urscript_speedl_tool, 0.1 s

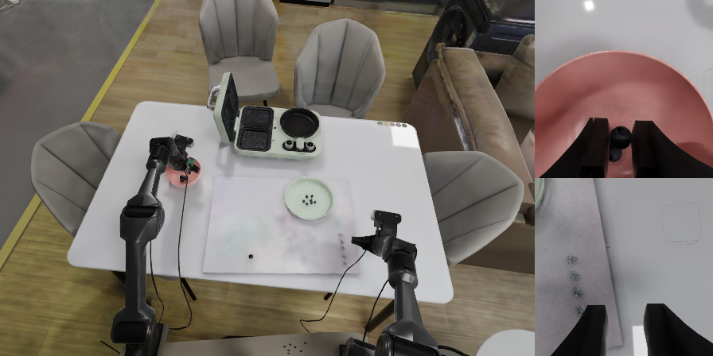R 346 884 371, 9 88 47, 98 0 -20, 23. L -281 972 692, 10 95 28, 93 1 -38, 13. Camera 1029, 2 83 56, 100 -3 0

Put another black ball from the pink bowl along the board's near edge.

speedl(in_tool([0.000, 0.000, 0.000, 0.00, 0.00, 0.00]), a=5) # right
rq_move(189) # right
speedl(in_tool([-0.043, 0.147, -0.045, -0.13, -0.19, 0.25]), a=5) # left
rq_move(223) # left
